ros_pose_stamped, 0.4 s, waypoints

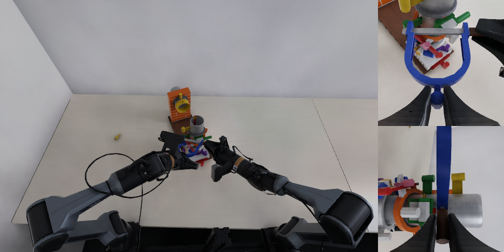R 287 -19 219, 66 72 -22, 25 7 97, 12. L 221 77 243, 52 -30 -80, -32 -94 14, 12. Camera -117 41 929, 57 2 -82, 3 -100 0
right_pose: {position: {x: 0.2868, y: -0.0188, z: 0.2191}, orientation: {x: 0.330, y: 0.707, z: 0.597, w: 0.186}}
right_gripper: {position: 0.0116}
left_pose: {position: {x: 0.2210, y: 0.0768, z: 0.2427}, orientation: {x: 0.939, y: -0.133, z: 0.294, w: 0.119}}
left_gripper: {position: 0.0117}

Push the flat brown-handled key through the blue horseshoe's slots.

right_pose: {position: {x: 0.2831, y: -0.0292, z: 0.2193}, orientation: {x: 0.333, y: 0.707, z: 0.596, w: 0.186}}
right_gripper: {position: 0.0012}
left_pose: {position: {x: 0.2215, y: 0.0782, z: 0.2416}, orientation: {x: 0.941, y: -0.128, z: 0.292, w: 0.114}}
left_gripper: {position: 0.0000}
